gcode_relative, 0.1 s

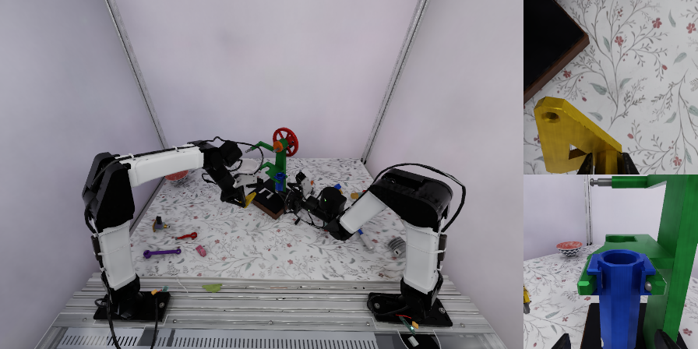R 355 -71 154, 67 74 1, 74 -67 1, 58. L 292 91 146, -4 -43 -90, -100 -6 7, 19. Camera -176 4 666, 77 2 -64, 1 -100 -2

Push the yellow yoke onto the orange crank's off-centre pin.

T1 G91 G1 X0.0 Y0.0 Z0.0 A0.0 B0.0 C0.0 S57.9
T2 G91 G1 X-4.4 Y-6.0 Z3.4 A-0.9 B0.4 C-0.8 S0.0
